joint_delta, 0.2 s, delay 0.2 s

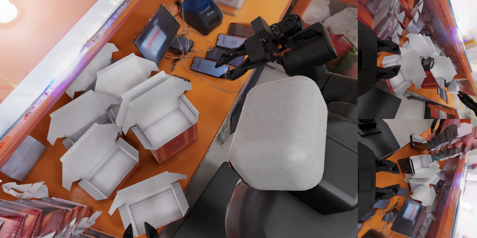R joints 18 -17 -36 -146 19 48 93, 336 -305 253, 54 54 -64, 75 -66 8, 36. L joints 76 34 30 -150 6 8 -21, 254 231 181, 69 -48 -54, -69 -65 -31, 37. Camera 139 190 1032, 24 -32 -92, -80 -59 0

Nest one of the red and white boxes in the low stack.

R505378592427433544487499 L501643594487444570377499
